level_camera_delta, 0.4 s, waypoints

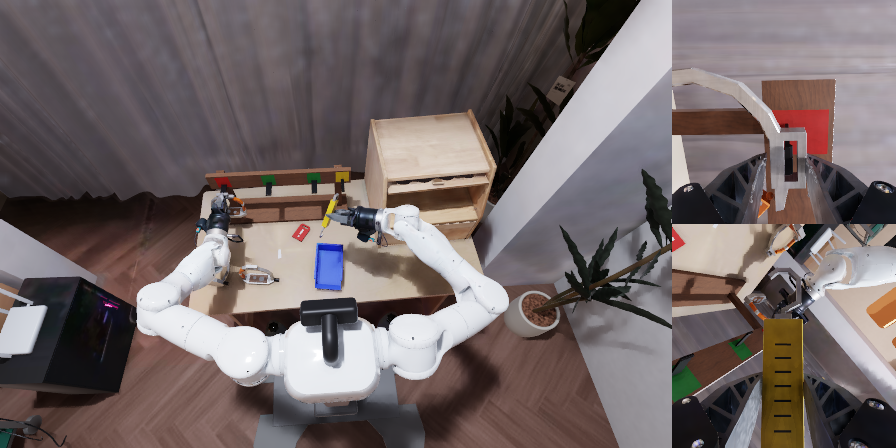R -27 981 608, -93 22 28, -36 -63 -69, 30. L -447 1094 749, -3 2 100, 1 -100 2, 26. Camera 1333, -1 87 50, 100 1 0

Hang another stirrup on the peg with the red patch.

R500500500500500500470 L500499511500500500474
